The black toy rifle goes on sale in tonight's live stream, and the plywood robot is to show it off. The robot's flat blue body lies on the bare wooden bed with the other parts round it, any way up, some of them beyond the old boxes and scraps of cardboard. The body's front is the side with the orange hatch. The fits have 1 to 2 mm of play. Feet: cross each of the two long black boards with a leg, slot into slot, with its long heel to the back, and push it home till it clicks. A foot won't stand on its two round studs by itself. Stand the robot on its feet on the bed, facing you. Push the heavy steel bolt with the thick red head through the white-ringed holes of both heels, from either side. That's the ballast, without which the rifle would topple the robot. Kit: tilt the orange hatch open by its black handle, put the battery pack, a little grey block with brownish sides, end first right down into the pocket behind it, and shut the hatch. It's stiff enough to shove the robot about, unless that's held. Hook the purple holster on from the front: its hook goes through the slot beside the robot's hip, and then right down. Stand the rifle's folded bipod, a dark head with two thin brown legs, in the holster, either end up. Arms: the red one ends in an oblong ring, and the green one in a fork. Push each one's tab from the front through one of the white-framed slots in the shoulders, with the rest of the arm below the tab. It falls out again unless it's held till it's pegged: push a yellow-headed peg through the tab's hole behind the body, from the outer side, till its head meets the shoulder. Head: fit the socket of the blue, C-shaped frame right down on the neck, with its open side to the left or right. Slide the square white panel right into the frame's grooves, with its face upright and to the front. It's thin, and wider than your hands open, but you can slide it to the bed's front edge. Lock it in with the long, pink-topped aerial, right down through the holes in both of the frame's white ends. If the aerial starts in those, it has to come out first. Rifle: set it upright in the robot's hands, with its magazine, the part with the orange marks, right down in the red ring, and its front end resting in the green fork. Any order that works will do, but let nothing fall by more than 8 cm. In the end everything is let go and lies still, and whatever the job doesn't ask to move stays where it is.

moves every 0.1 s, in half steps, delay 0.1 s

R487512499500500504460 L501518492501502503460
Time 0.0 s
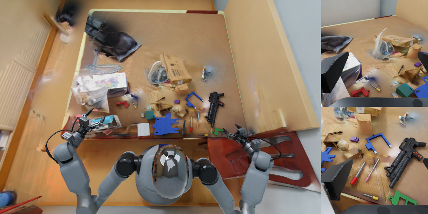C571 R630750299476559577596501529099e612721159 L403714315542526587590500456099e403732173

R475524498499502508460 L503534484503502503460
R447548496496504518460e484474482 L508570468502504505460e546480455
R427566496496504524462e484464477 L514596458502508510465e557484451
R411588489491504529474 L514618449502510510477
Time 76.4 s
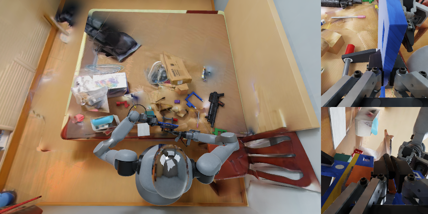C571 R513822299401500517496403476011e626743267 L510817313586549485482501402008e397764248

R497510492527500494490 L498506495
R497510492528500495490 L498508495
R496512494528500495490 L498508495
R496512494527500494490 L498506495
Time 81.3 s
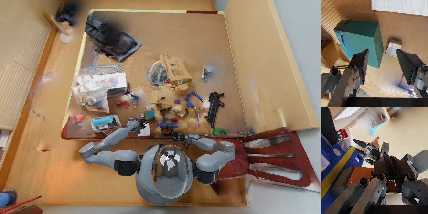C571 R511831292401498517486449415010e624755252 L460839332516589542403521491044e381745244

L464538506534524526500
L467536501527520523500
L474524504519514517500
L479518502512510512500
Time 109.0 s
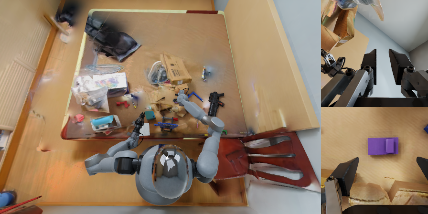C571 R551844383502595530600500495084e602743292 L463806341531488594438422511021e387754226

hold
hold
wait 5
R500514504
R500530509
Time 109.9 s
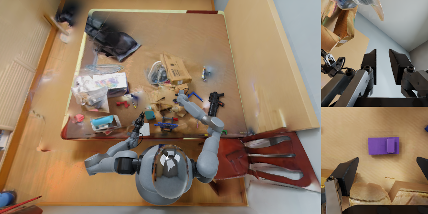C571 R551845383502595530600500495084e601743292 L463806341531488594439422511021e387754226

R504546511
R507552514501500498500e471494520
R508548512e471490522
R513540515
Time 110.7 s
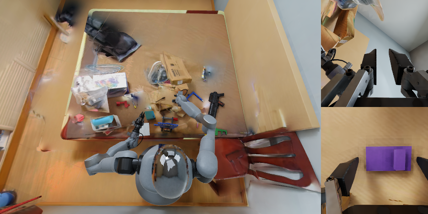C571 R550860388502595531600500496084e591744296 L463806341531488594439422511021e387754226

Re501490507
R503496503
R499496502
hold
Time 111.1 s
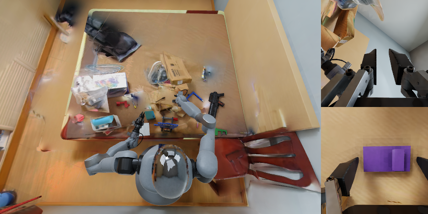C571 R551861388502595531600499496084e590743297 L463806341531488594439422511021e387754226

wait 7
R500500500500500500460
R500500500500500500460
R500500500500500500460
R500500500500500500460
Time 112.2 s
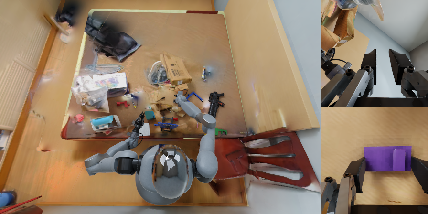C571 R551860388502595531600499496062e590743297 L463806341531488594439422511021e387754226

R500500500500500500460
R500500500500500500460
hold
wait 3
R500482500 L493504486502496505535
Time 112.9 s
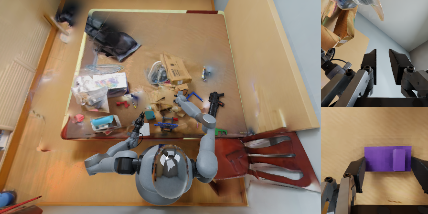C571 R551860388502595531600499496062e591743297 L463806341531488594439422511021e387754225

R500464500 L487508470504494511535
R474438499501502507490 L478516442508488521524e512502444
R448424494501506513490 L468520420512484527507e518502425
R405428488500514524490e517486501 L462526418508482526500
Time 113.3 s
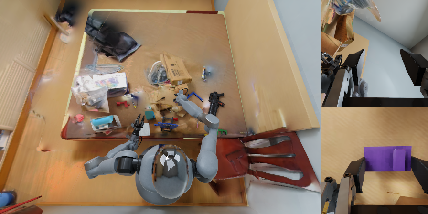C571 R549852387501595530600501493062e595741297 L459807333527486595448415503055e388754220

R375436481501520531490e503500497 L465522427508484526500
R365446473501522533490 L483508470506490516500
R364450466497524536490 L498504505502496505500e515510481
R367454460493528536490 L502496514e514510484
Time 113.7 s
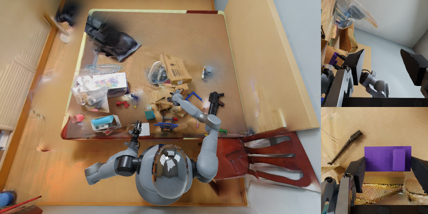C571 R526840383486594532595522477062e596742296 L454811322521485597461408494055e391754212

R367452458490530537490 L498500504
R369450450485532539490e468554475
R373450446480536539490e464558468
R377450441475540541490
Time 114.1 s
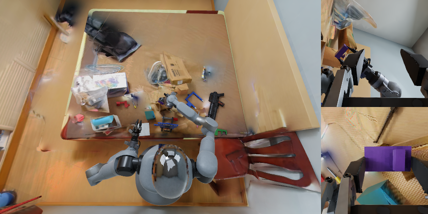C571 R501830374469590529577542452062e591749292 L454810324520484597461408493055e392755210

R383450437471538540490
R398452435468536538490
R405454434464536537490
R416458432460534535490
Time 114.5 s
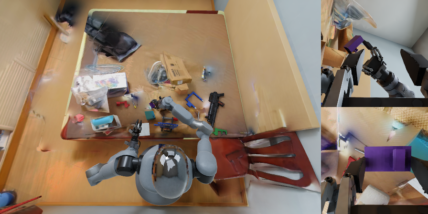C571 R479821361452585521547545424062e584759286 L454810324520484597461408493055e392755210

R420460429459532534490e447560446
R432466432457530533490e443562437
R432468430454528534490 Le505500489
R453480444461524529490 Le505500489
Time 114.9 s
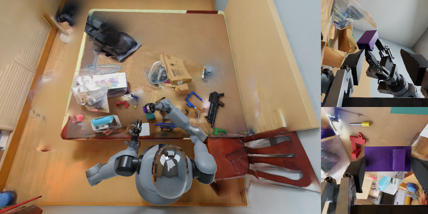C571 R463813347436576509518526405062e574769277 L454810324520484597461408493055e392755210

R462488452465518524490e454538442
R475496467475512517490e457532450
R479496478483508514490
R492502492491506505490
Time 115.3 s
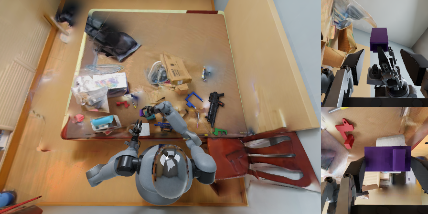C571 R456810338425566501504506400062e567776267 L454810324520484597461408493055e393755209

R497502497
hold
hold
hold
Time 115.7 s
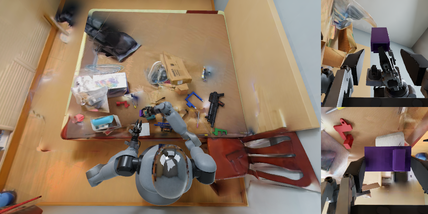C571 R455810337425566500503504400062e566776266 L454810324520484597461408493055e393755209

hold
L503498517
L509496535497500501500
L509492548
L511488549
L509490543
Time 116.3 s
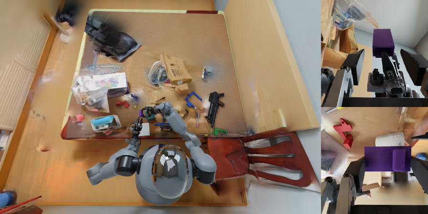C571 R455810337425566500502504400062e566776266 L456810330521486597462408495055e394757211

L505492537e514516504
L502494521e512512497
L499496506
hold
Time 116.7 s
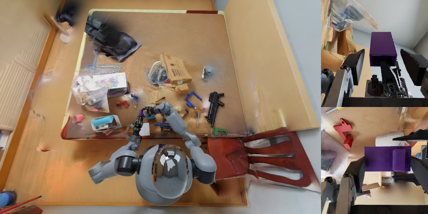C571 R455810337425566500502504400062e566776266 L457809336520486597461408494055e396760212

hold
hold
L502500501500500500460
L500500500500500500460
L500500500500500500460
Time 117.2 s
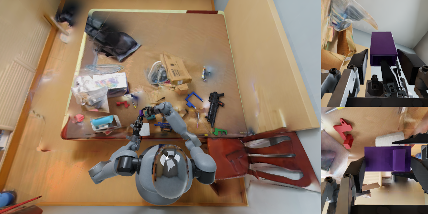C571 R455810337425566500502504400062e566776266 L457809336520486597461408495039e396760212

L500500500500500500467
L500498500500500500467
L500498500500500500467
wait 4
R502502501500500500514
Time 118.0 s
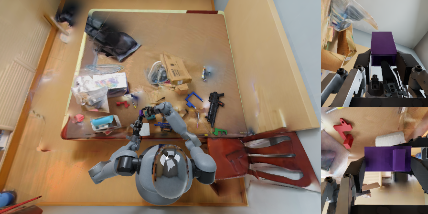C571 R455810337425566500502503400062e566776266 L457809336520486597461408495034e396760212

R502502501500500500514
R500500500500500500512
hold
hold
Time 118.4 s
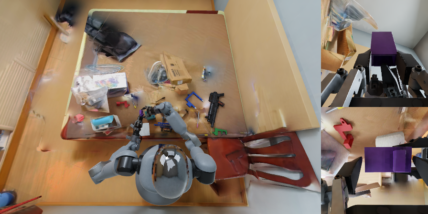C571 R455810337424566501502504400074e566776266 L457809336520486597461408495034e396760212

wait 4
R515490500
R529478500
R544446495505500502500
R550420485510502502500
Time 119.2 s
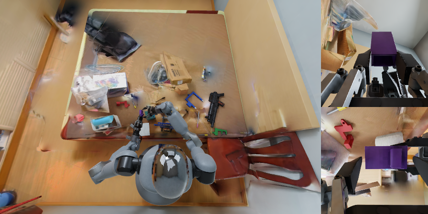C571 R459807337425566501502504400074e569777265 L457809336520486597461408495034e395759212

R550394472518504504500e539512462 L502502495503508503490
R546382461524504506500e536514455 L505502489503516508490
R553388445529506509500 L510506478505530518490
R570404437536508507500 L518506469506544525490
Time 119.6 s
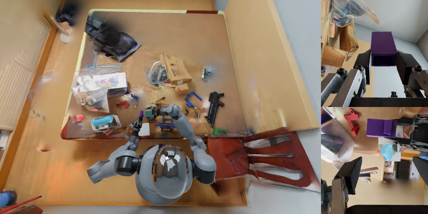C571 R470788331423563511499516401074e578778256 L458809334530485594465406496034e392756214

R582442418542508510500 L525518454504546535490
R588468410546510510500 L534524443502546540490e459446523
R593502404542512508500e557474243 L540534430499546541490e463446519
R591516403542510510500e549430228 L532536429500542544490
